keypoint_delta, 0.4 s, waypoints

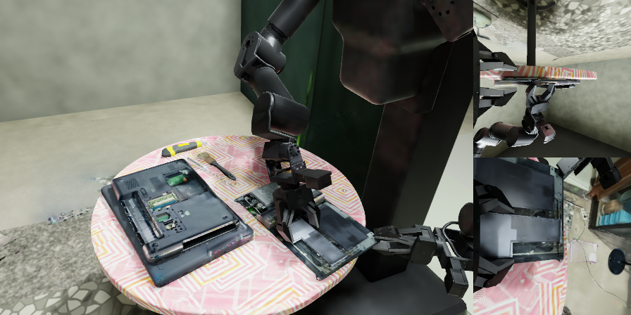R 163 616 626, 27 89 -38, -83 1 -56, 77. L 352 633 620, -98 1 19, -1 -100 0, 31. Camera 636, 0 54 84, 100 0 0

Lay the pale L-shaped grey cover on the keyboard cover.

R500501500512499506487498489 L499500500501531500500469500
